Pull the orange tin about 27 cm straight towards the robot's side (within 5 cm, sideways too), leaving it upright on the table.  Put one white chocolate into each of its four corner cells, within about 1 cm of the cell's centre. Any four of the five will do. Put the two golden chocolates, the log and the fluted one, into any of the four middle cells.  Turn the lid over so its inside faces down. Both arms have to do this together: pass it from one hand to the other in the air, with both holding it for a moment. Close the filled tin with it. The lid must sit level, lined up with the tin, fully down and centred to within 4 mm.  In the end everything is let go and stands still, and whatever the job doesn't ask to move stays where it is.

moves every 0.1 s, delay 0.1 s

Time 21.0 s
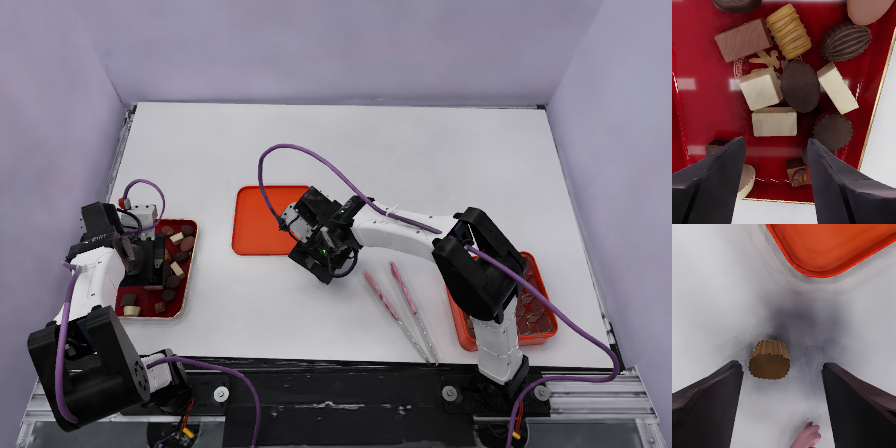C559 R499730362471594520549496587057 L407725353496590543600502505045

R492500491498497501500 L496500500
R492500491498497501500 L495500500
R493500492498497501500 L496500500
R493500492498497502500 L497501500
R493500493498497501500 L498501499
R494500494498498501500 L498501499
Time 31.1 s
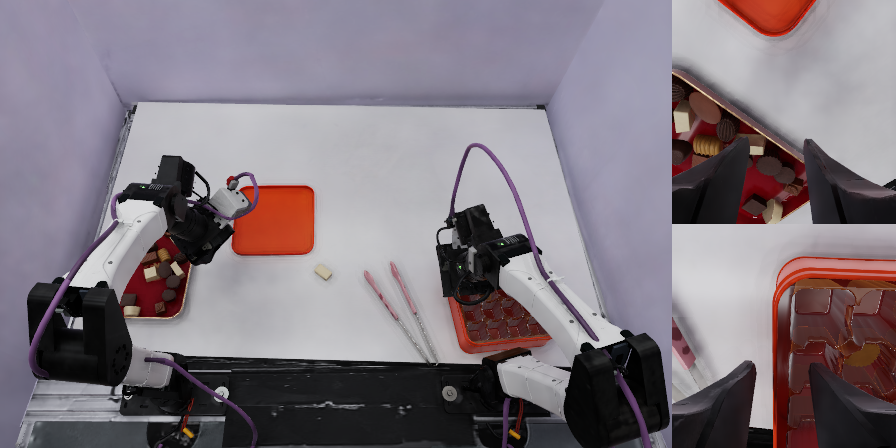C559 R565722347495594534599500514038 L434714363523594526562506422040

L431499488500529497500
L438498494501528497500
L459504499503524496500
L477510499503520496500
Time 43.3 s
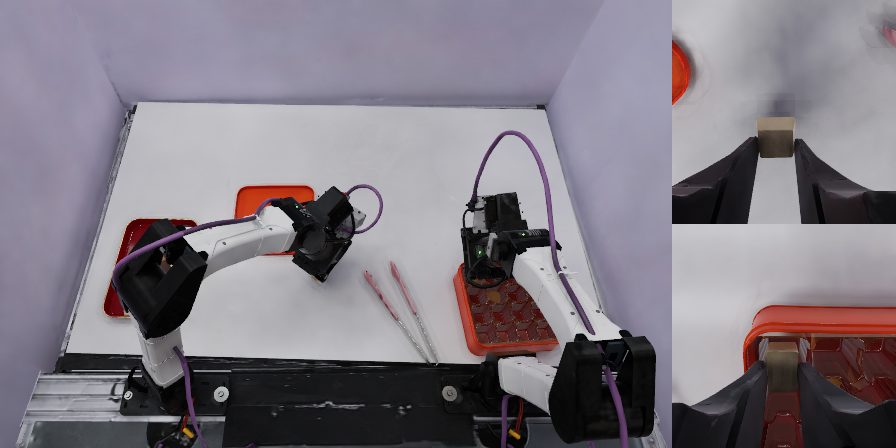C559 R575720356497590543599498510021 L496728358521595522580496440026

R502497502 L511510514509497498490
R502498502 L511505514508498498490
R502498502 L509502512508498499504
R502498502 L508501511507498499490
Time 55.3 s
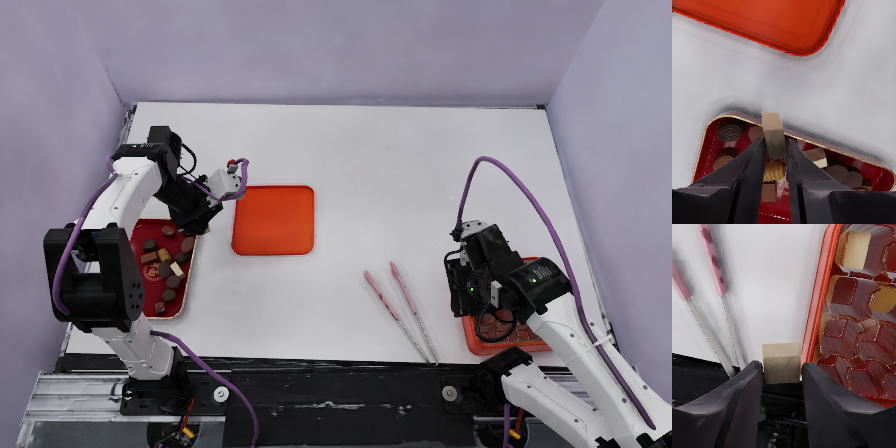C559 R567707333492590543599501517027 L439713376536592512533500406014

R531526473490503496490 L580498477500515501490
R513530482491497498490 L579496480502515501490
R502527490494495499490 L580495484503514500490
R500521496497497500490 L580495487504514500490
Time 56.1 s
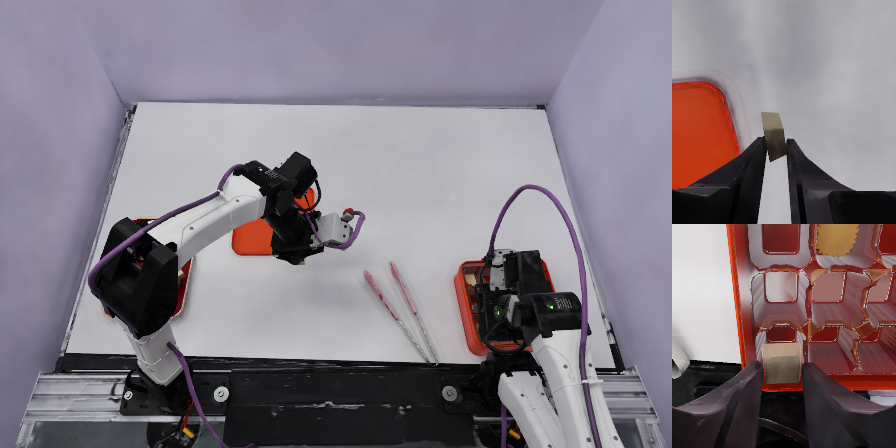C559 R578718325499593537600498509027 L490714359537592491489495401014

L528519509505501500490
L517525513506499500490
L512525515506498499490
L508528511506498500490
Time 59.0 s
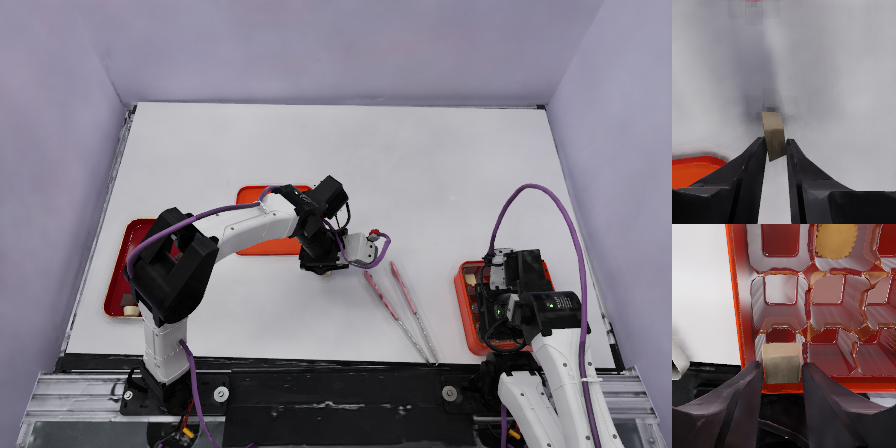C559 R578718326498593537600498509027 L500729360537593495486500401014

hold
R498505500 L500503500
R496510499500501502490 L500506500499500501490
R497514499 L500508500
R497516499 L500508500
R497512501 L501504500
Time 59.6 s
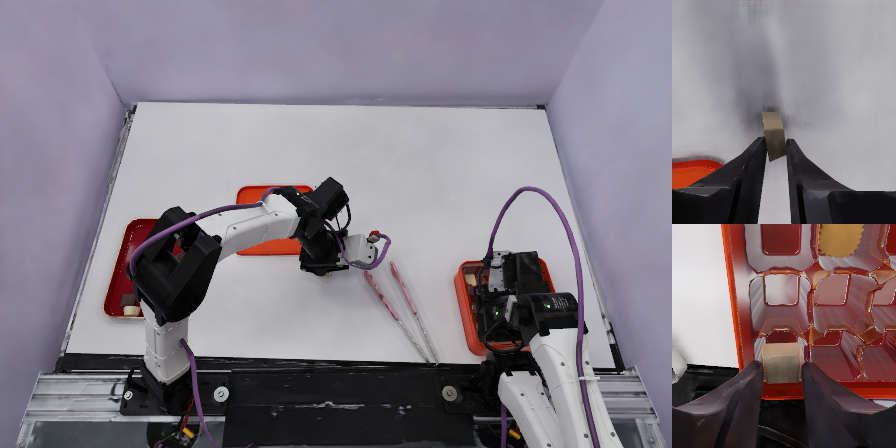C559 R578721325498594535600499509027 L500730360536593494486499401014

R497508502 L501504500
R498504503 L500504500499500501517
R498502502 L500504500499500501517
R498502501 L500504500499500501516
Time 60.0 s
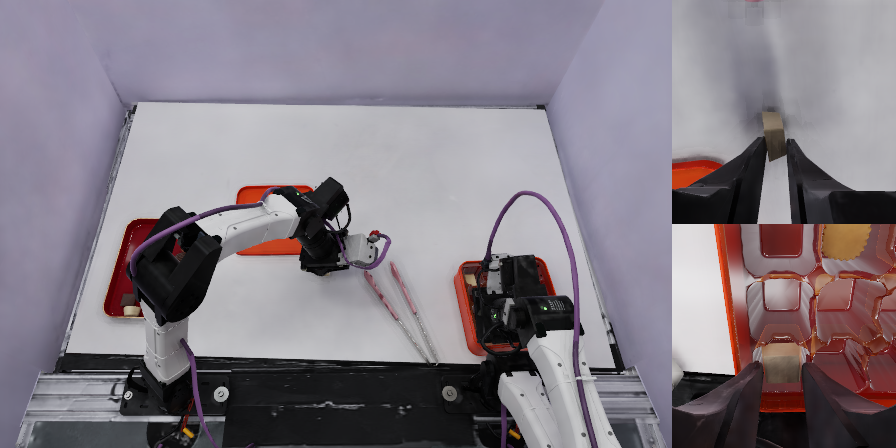C559 R578724325498593536600499508027 L500730360536593494486499401021

R498502500
R498502499 L501498501
R498502499 L501498501
R498501499 L501498501
R498502499500501500514 L501498501
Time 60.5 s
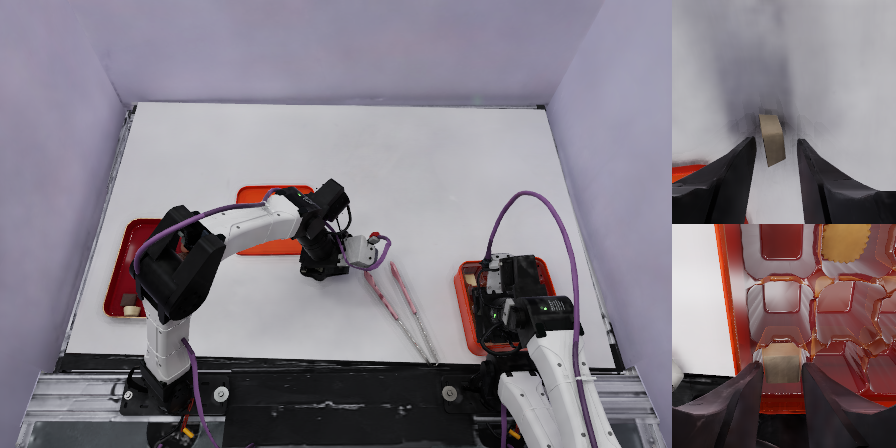C559 R578724326498593536600499508027 L499732360535593493486498401030

R498501500500501500506 L501498501
R498501499 L501498501
R499502499 L501498501
L501498501
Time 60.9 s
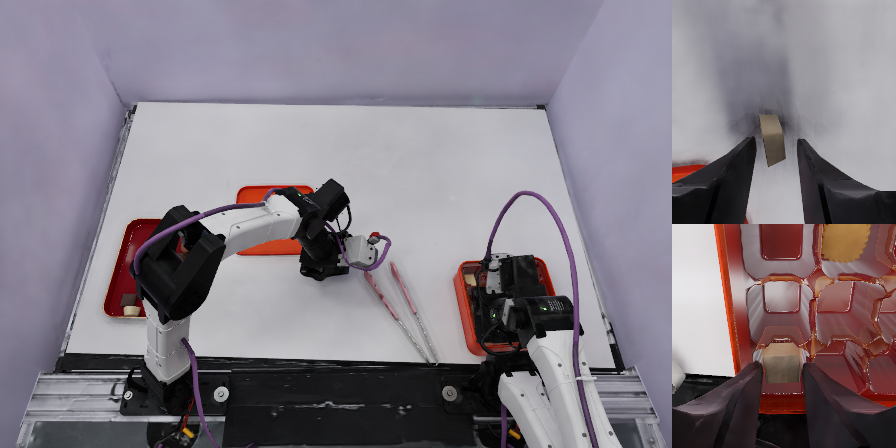C559 R578724326498593536600499508028 L499732360535593493486498401030

L501487501
L501475501
R499491499 L496457501500497499500
R499481499 L492440503501493499500
R497466500500499500500 L467444504501477498500
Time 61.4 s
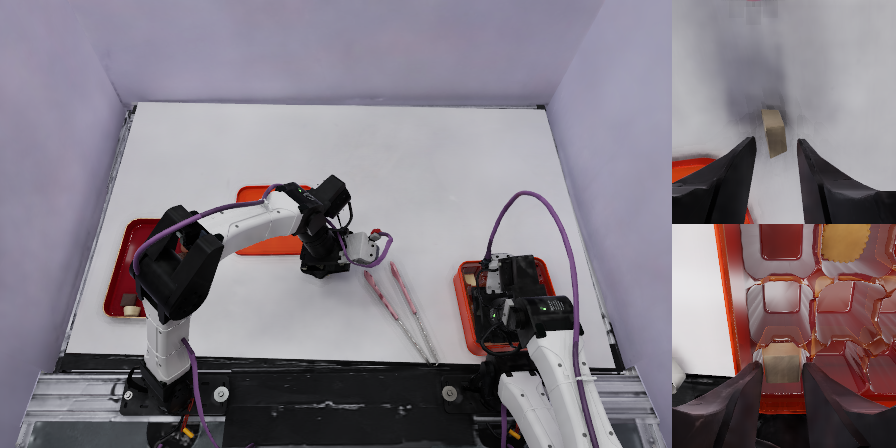C559 R577723325498593536600499508028 L500728360535593493487497401030

R495452502501498500500 L444451507502461498500
R480453508500490500512 L423469508501447498500
R466462510498484500511 L413486510500439499500
R446479517497475499508 L416496511500437499500
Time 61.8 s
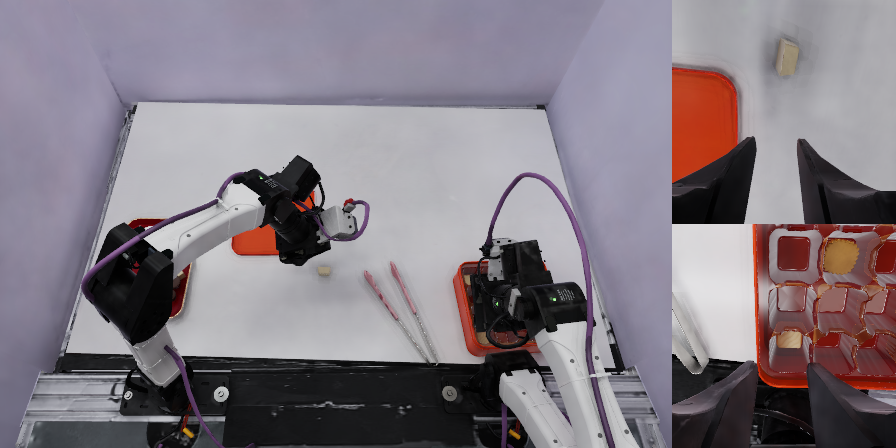C559 R573711328494592539599500515038 L485714362537593507520500402030

R434488525498471499500 L420499514502436498500
R425492534501469499500 L421497516503436498500
R419491543505468502500 L420496517504436498500
R415488549507467504500 L420495517505436498500
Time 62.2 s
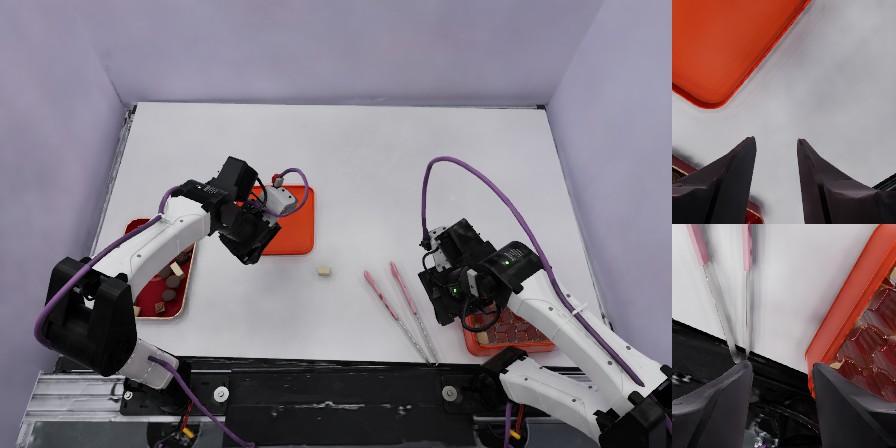C559 R554710332486596525587500549042 L459714364526593527573499432030

R413487549508464506500 L419497515505436498500
R411485548508460507500 L418498513504436499500
R409487545506457506500 L417498513504436499500
R410488542505456505500 L419499512504438499500
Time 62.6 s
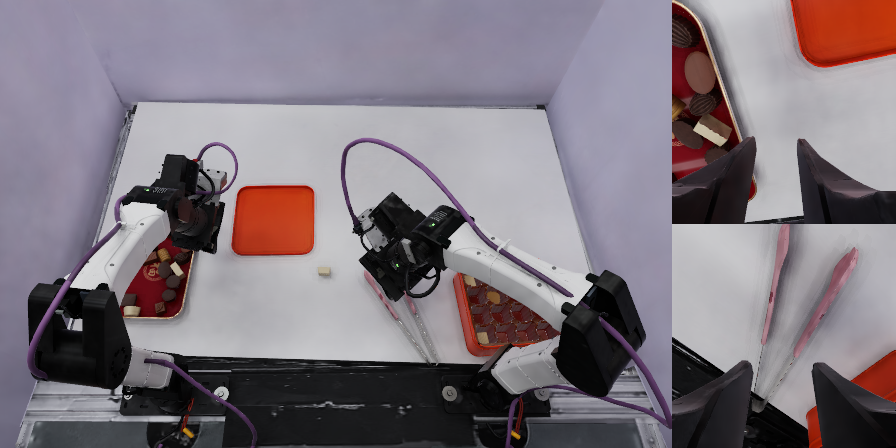C559 R530711345478595520567500575042 L434714367506592538599499489030

R411489539504455505500 L421500511504440500500
R424495531503459505500 L439509510504453500500
R437500523502464504500 L455515511504464501500
R462512510501473501500 L473518512505479502500
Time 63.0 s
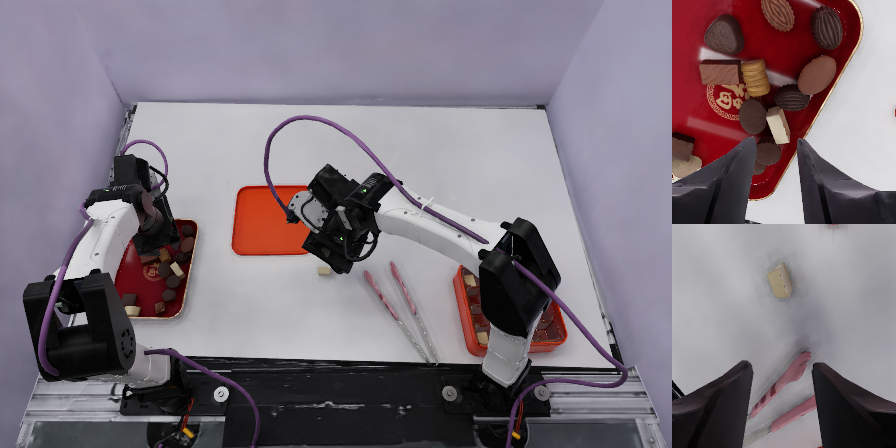C559 R504711358468594512534499594042 L413717367486593535591498542030

R478520502500481500500 L483523509505488502500
R490525497500488501500 L490524504503493502500
R492527499501492502500 L490521503502495502500
R494530498500495502500 L490512505503496503500
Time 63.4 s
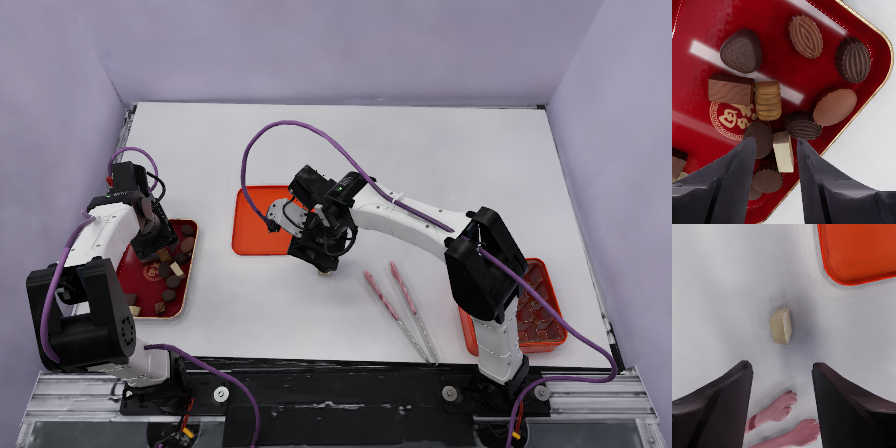C559 R498718360467594507518499598042 L411723369482592535586497552030

R494529499500496502500 L490506505503496503500
R493524499500496503500 L490503502502497503500
R493518499501497503500 L491502501502497503500
R493510499501497503500 L491502500501497502500
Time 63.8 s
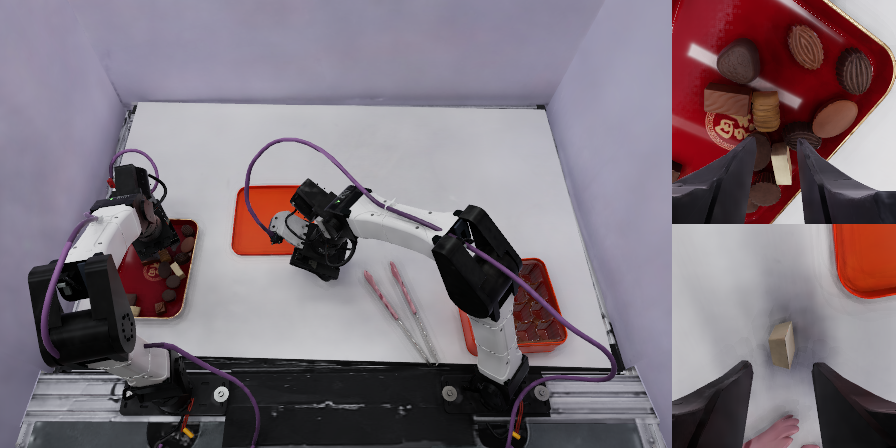C559 R498727359468594506516499599042 L410725370481591536585497552030

R493504500500497502500 L491502499501497502500
R494501499500497502500 L492502499500497502500
R496501498499497501500 L492502499500497502500
R496499498500497501500 L492502499500497502500
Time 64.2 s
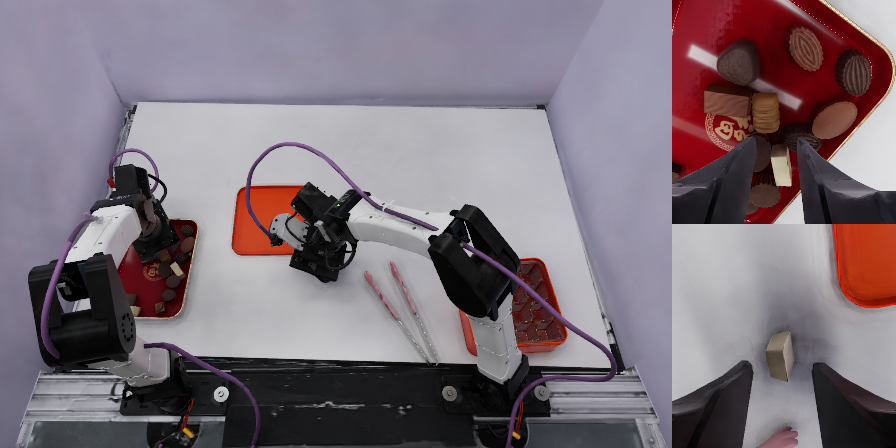C559 R497729360467594507516499599042 L410725370481591537585496553030

R496499497500497501500 L492502499500497502500
R496499497 L492502499500497502500
R496499497 L492502499500498502500
R497499497 L494502499
R497499497 L497501499
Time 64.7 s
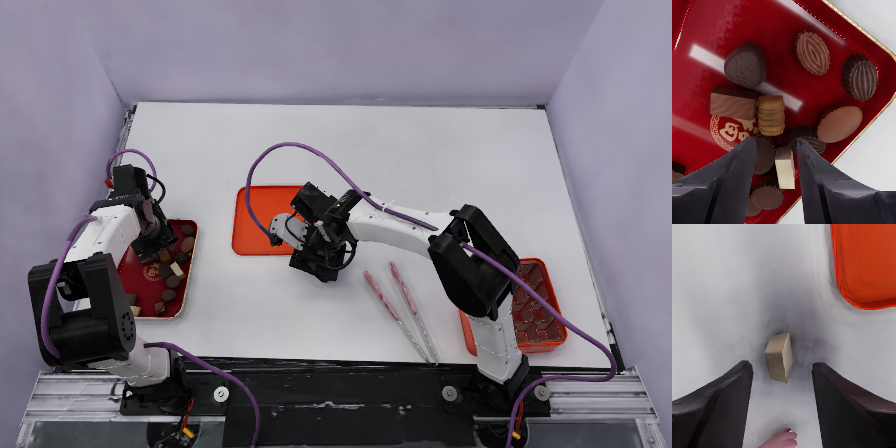C559 R497729360466594507516499599042 L409725370480591536584497554030

R497499497 L499501499
R497499497 L499502499
R497499497 L499502499
R497499497 L499502499
R497499498 L499502498
R498499498 L499501498
R498499499 L499501498
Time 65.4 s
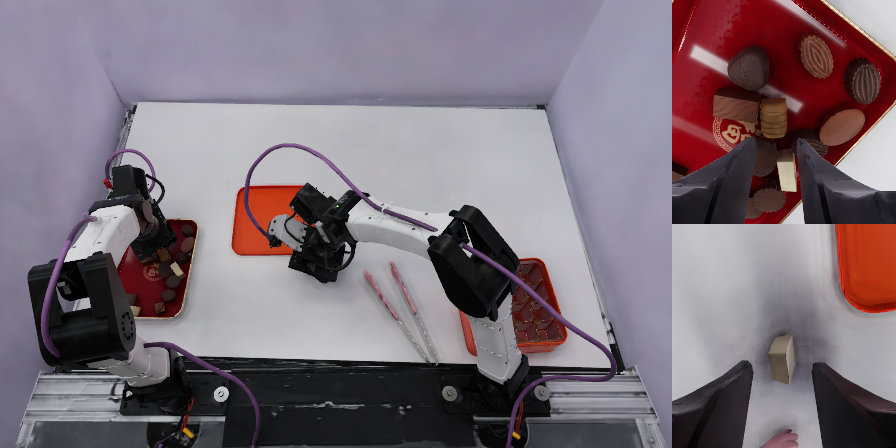C559 R497729359466594506515499599042 L408725370479591536584498555030

hold
hold
R499499499499500501466 L498503498498503501500
R499499500499500501466 L497506497497505502500
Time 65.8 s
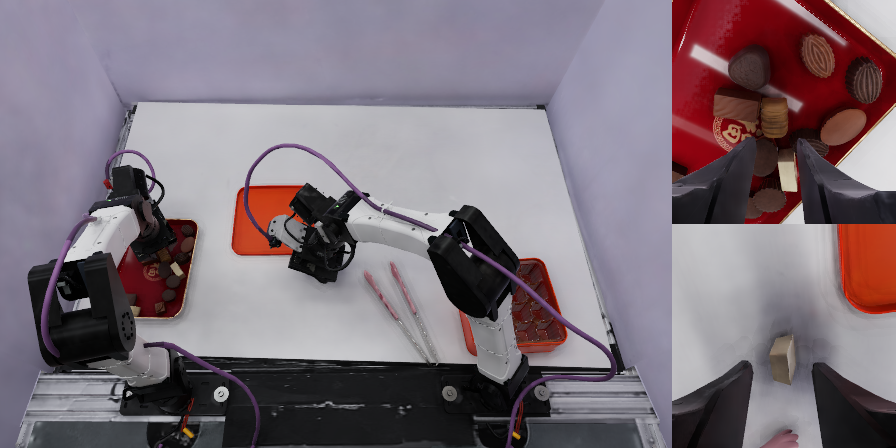C559 R497729359466594506514499599038 L408725370479591536584498555030

R499499500499500501474 L498511497495505502500
R500499500500500500494 L498514497495505501500
R500489500500500500494 L499516498495504501500
R500478501500500500495 L499516499495503500500
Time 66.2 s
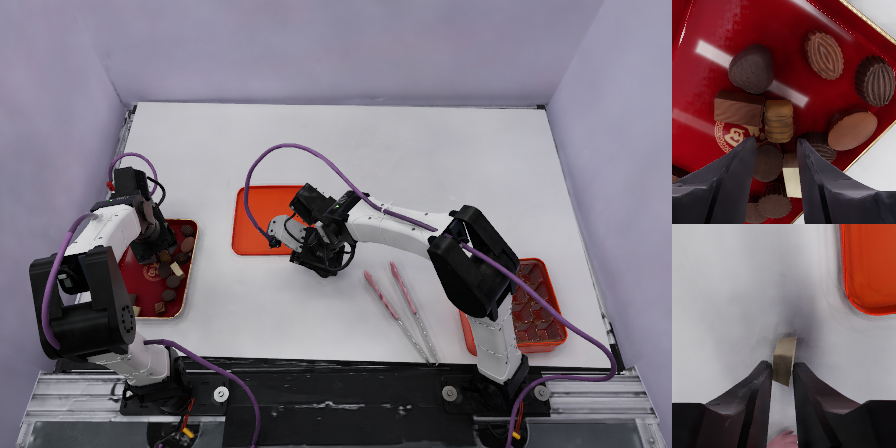C559 R496729359465594506514499599014 L408728369479592533585500553030

R502459501 L500514500496502500500
R502441501500501501490 L500513501496502500500
R520436501501507501490 L499508501
R540438498502513501490 L499505502
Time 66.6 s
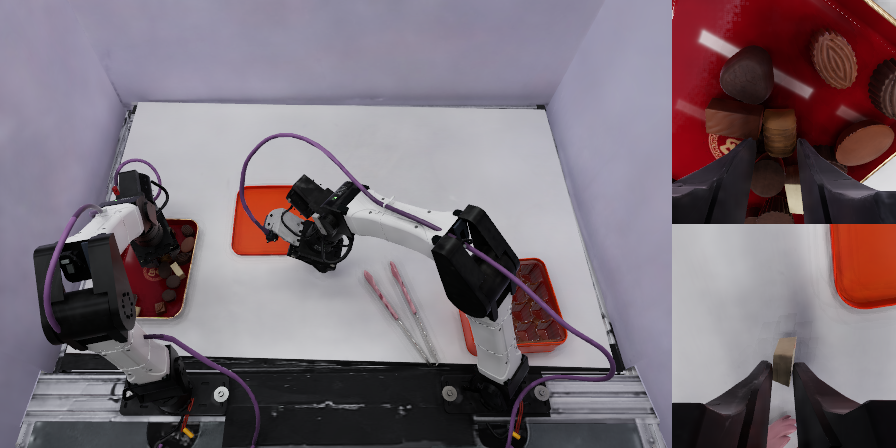C559 R496722360466594505514500599014 L408733368480594528585502552030

R569452495502522500490 L499504502
R589469497503530500490 L500504502
R601486498502535498490 L500503502499502500484
R599494500503537498490 L500503502499502500484
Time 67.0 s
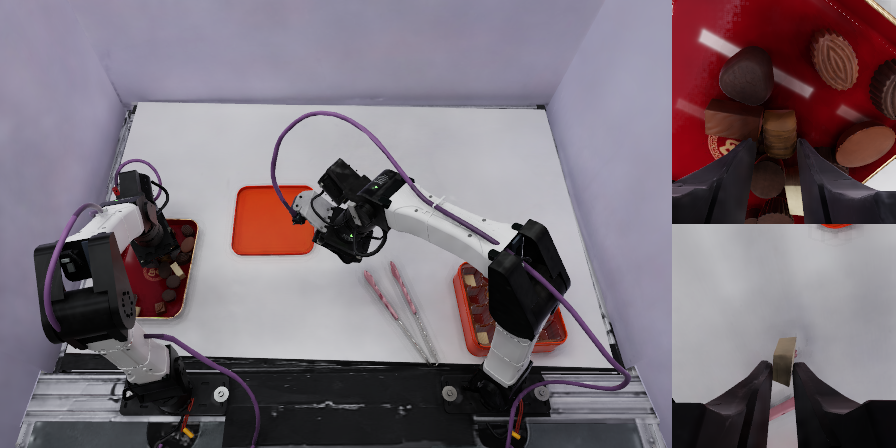C559 R513709358465593513530498595014 L408733369480594528585502552029

R592494503505537500490 L499504501499502501488
R590494504506536501490 L499503500499502501494
R590494504507536501490 L499492500499502501494
R590494504507535500490 L499481500498502501494
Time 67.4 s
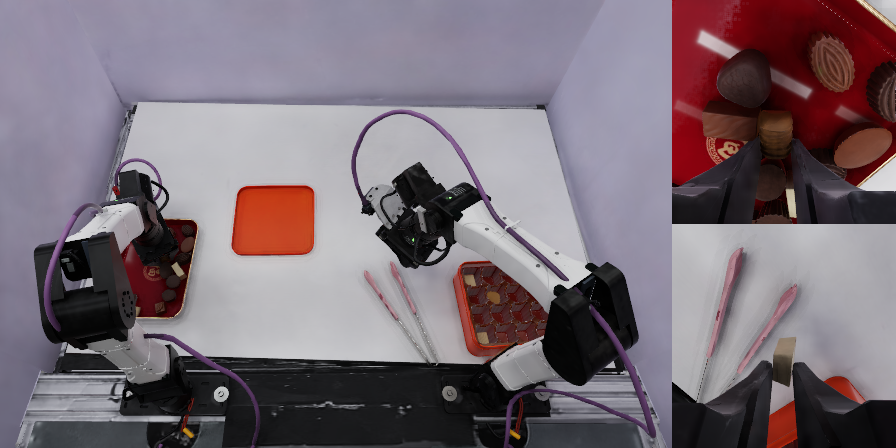C559 R542709357473593525561496579014 L408733369481594529585501552021

R590496502506535500490 L501461499498503501504
R590497500505534499490 L503442500499505501500
R591499497504532499490 L521435500501517501500
R590500495503530499490 L540437495501529500500
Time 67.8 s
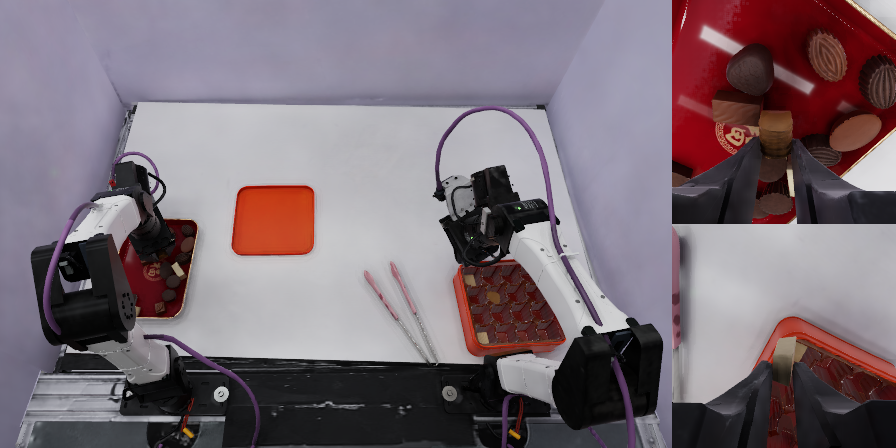C559 R570707359485591540587493550014 L407726370481594528586502552021

R585500493503527499490 L565458487499545500500
R580501494503525500490 L582476484497556499500
R561507495503519500490 L588487483497563498500
R546513499503513500490 L589493483498565497500
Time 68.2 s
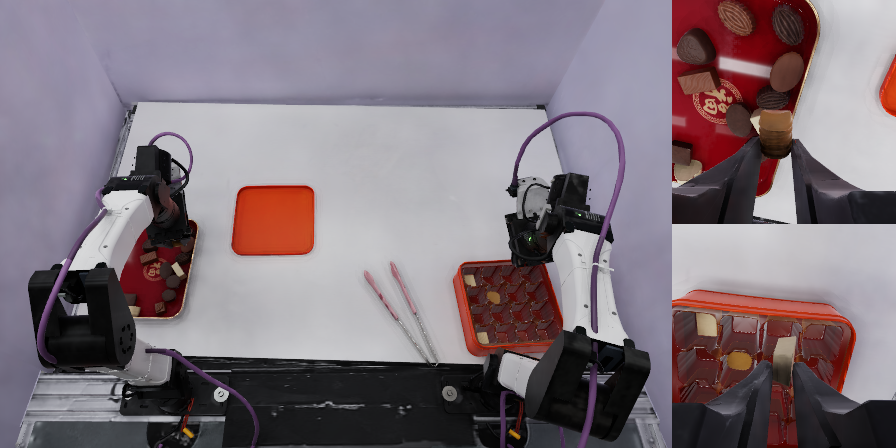C559 R597708358500590544598492517014 L424714370490593535599504516021

R524519502503506500490 L587495482498565497500
R511523503 L588496481499565497500
R505521503 L588496482499565497500
R505517504 L589495484499566497500
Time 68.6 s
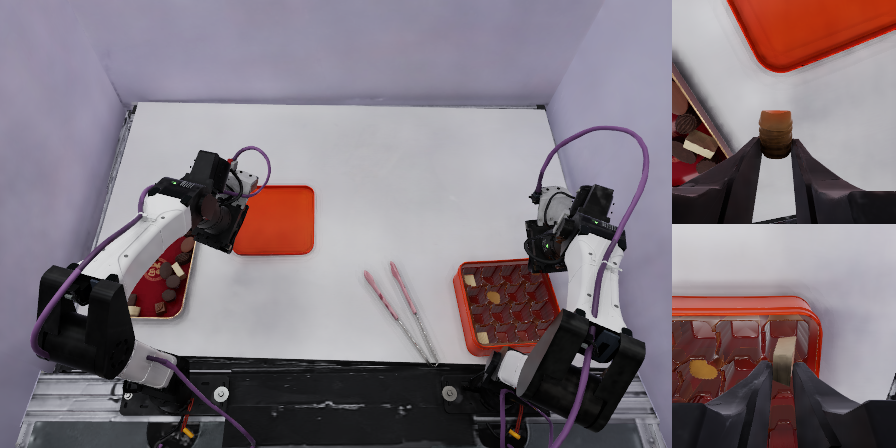C559 R604714357502590544599493510014 L450714366513594532589503455021

R506509504503501499490 L590493488499566497500
R506504504503501499490 L591490489500566496500
R505501503 L588491487500565495500
R504501501 L585493485499564495500
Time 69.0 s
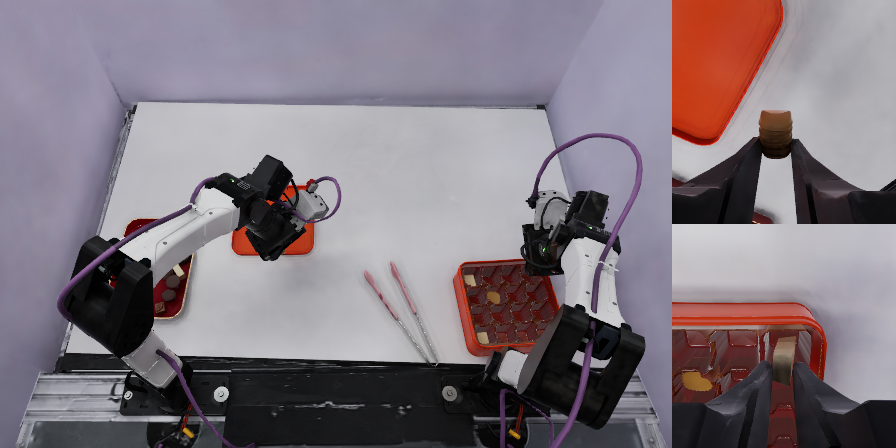C559 R604717358502589546599492510014 L477715364528594518547503412021

R504502499 L566503485498552496500
R503502499 L549512485498540496500
R503502499 L526522486497526496500
R503501499 L516525490498516496500
